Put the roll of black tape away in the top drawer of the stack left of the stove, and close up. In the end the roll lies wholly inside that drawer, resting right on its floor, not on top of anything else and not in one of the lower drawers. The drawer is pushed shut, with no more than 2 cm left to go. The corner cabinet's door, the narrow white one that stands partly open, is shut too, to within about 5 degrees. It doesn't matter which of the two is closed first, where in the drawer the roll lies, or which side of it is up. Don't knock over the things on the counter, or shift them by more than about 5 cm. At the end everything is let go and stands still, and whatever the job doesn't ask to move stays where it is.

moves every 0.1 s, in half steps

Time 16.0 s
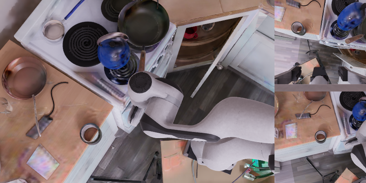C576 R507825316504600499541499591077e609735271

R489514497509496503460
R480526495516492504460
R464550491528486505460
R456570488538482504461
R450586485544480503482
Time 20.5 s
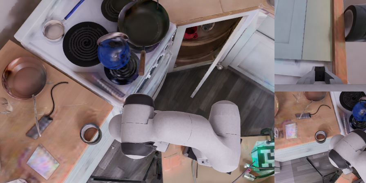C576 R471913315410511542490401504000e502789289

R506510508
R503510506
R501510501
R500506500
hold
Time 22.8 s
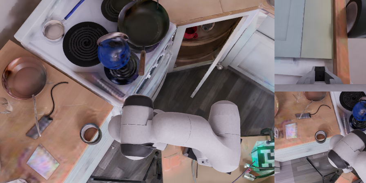C576 R469913319411509544492400504000e501790288

R444494541e502488463
R451500522
R461506506
R472510492
R477512486e498508456
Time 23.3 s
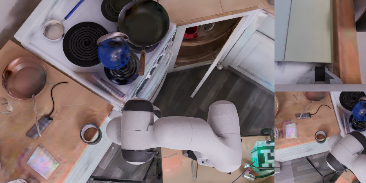C576 R462911323410509543492400504000e502788284

R480512481e498508451
R478512471
R472512460
R469514457
R461514443
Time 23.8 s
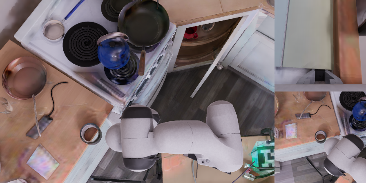C576 R460911322412509546492400504000e502788279

R452514426e503504453
R460514420499492499500e503504450
R467514416499490499500
R477514408497486497500
R487514404499484499500
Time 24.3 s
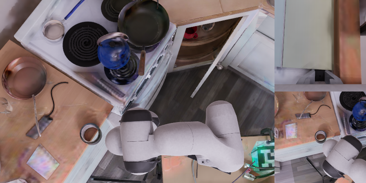C576 R461911321414509550492400505000e502788276

R501514398497482497500
R515514392497482497500
R526514386497480494500
R532514383494480492500
R533514382491482486500
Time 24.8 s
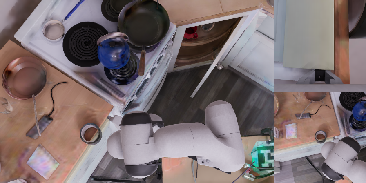C576 R467911318414510550491401505000e502787274

R533514382487482482500
R532514383485482478500
R530514385483482475500
R530514385480482472499
R530514385477482469499
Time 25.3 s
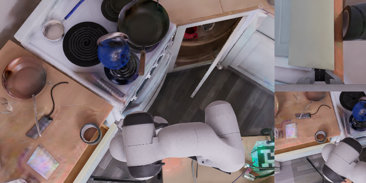C576 R476912312416523550481403513000e505781273

R530514385475482468499
R530514385475480468500
R528512385475478468500
R528512385477476469500e526448508
R526510386477476472500e524454509
